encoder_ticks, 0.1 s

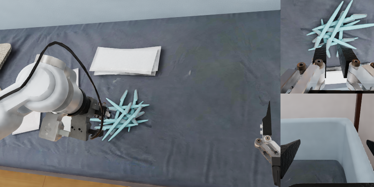R joints -111 81 39 124 15 18 -4, 373 -273 373, 100 3 3, 3 -100 -3, 97. L joints 27 -48 31 -101 65 -46 70, 427 178 142, 21 0 -98, 16 99 3, 17. Camera 149 -199 858, 41 34 -84, 16 -94 -30
787,2971,2496,3456,2224,2253,2002,97,2353,1500,2402,902,2787,1522,2846,17

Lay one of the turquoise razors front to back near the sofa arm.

787,2971,2496,3456,2224,2253,2002,97,2037,1511,2797,987,2758,1518,2613,17
